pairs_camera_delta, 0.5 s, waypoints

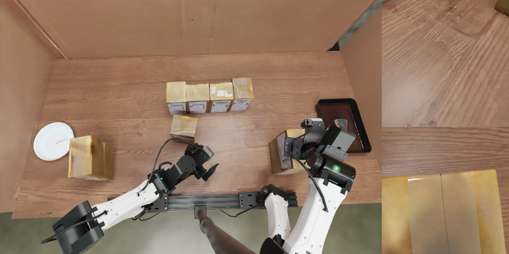R 395 55 700, 23 -20 95, 97 2 -23, 93. L 70 118 788, 72 -29 63, 61 71 -36, 93. Camera 908, -1 -32 -95

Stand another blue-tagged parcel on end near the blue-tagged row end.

R: position x=-4 y=+3 z=+6 rotation rx=-0.8 ry=-0.7 rz=+0.3 grip=+1 | L: position x=+0 y=+0 z=+0 grip=+1
